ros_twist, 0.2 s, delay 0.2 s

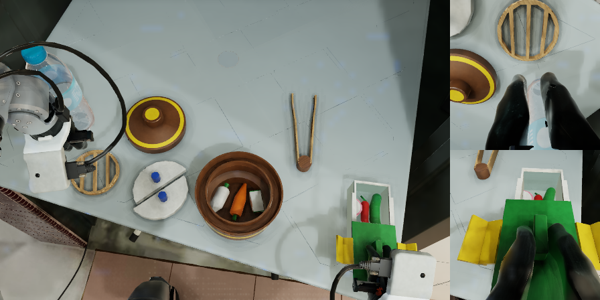R 232 -245 79, 87 0 -50, 0 -100 0, 10. L 343 237 113, 15 3 -99, -22 97 0, 11. Camera 88 -32 681, 43 5 -90, 11 -99 0

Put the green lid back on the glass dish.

right_twist: {linear: {x: 0.001, y: 0.003, z: 0.000}, angular: {x: 0.00, y: 0.00, z: 0.00}}
right_gripper: {position: 0.000}
left_twist: {linear: {x: 0.000, y: 0.000, z: 0.000}, angular: {x: 0.00, y: 0.00, z: 0.00}}
left_gripper: {position: 0.010}
